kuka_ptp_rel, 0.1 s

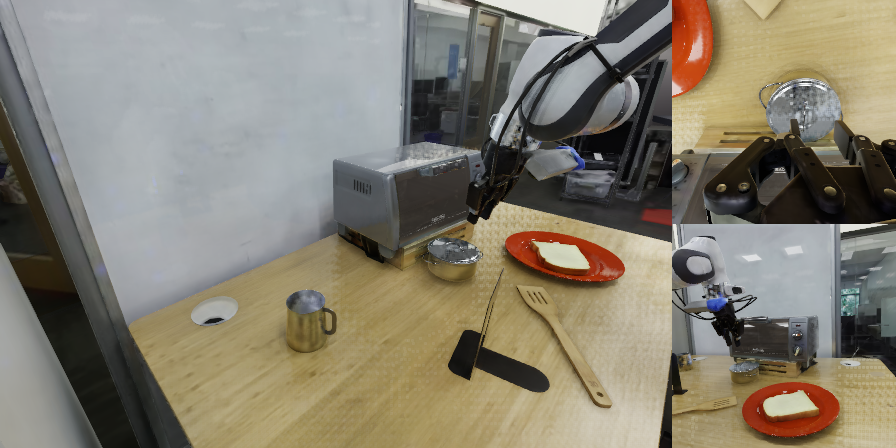R joints -10 11 1 -127 3 152 -6, 602 -92 162, 23 -2 -97, 10 99 0, 40. Camera 299 564 444, 70 -58 -41, -64 -77 -1

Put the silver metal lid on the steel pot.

GRIP(40.1)
